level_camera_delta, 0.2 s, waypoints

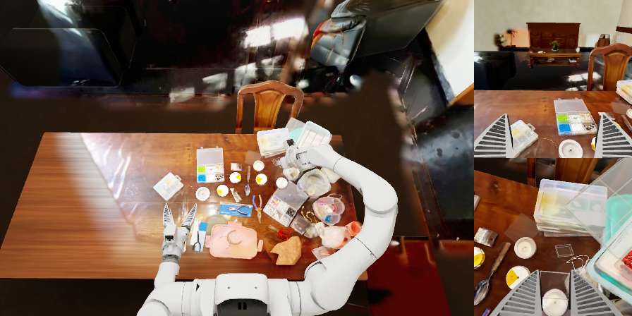R 251 1221 553, -11 93 35, 95 -1 31, 40. L -237 1137 294, 1 35 94, 100 -1 -1, 119. Camera 1415, 1 91 42, 100 -1 0

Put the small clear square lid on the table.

R482520486500506501495 L500500500500500500501
